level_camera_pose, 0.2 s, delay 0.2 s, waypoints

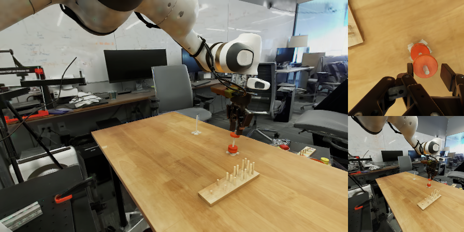R 231 274 634, -10 99 -2, -24 -1 97, 41. Camera 371, -2 30 95, 100 6 0
R558568408490599498476499597041

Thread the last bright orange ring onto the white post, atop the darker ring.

R558568408491600498476500597048
